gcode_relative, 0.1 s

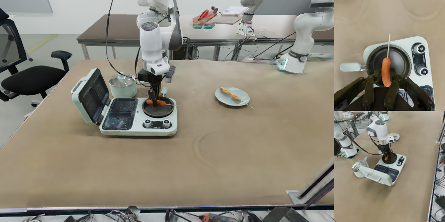R 525 1 83, 2 3 -100, 98 -22 2, 28. Camera 1247 35 619, -77 2 -64, 2 100 0

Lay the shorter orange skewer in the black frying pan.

G91 G1 X0.0 Y0.0 Z0.0 A0.0 B0.2 C0.1 S0.1
